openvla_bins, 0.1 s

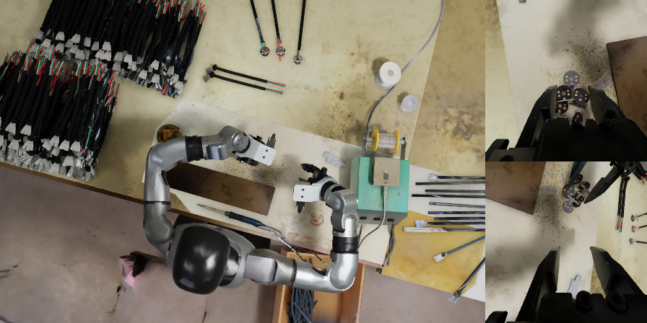R 164 31 1369, -48 -38 79, 5 -91 -40, 39. L 51 -15 1421, 46 28 84, -45 89 -5, 41. Camera 1452, 0 -10 -99

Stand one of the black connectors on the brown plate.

128 128 128 128 128 128 121 130 130 132 128 128 128 126
